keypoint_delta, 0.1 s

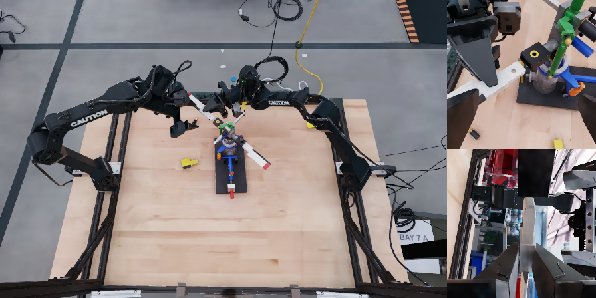R -79 835 518, -83 -3 -55, 6 -100 -5, 11. L -114 785 469, 69 71 11, 13 3 -99, 79. Camera 1023, -2 92 40, 100 2 0

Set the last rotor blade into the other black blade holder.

R503501500503489498501510499 L500500500501501495500500504
